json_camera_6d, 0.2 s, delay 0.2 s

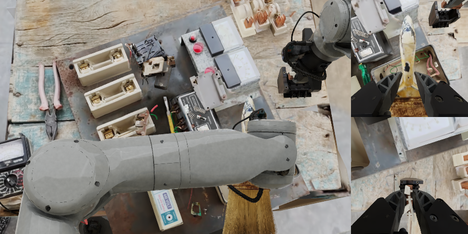R 299 -104 953, -13 29 95, -3 -96 28, 15. L 165 78 868, 6 8 99, 100 4 -6, 28. Camera 946, 0 -29 -96
{"right": {"position": [0.299, -0.104, 0.953], "rotation": [-0.991, -0.003, -0.132, -0.035, -0.958, 0.284], "gripper": 0.015}, "left": {"position": [0.165, 0.078, 0.868], "rotation": [0.049, -0.996, 0.079, 0.997, 0.044, -0.061], "gripper": 0.028}}

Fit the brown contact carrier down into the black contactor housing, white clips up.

{"right": {"position": [0.301, -0.099, 0.967], "rotation": [-0.992, -0.027, -0.122, -0.009, -0.958, 0.285], "gripper": 0.000}, "left": {"position": [0.164, 0.081, 0.882], "rotation": [0.049, -0.996, 0.079, 0.997, 0.044, -0.062], "gripper": 0.000}}
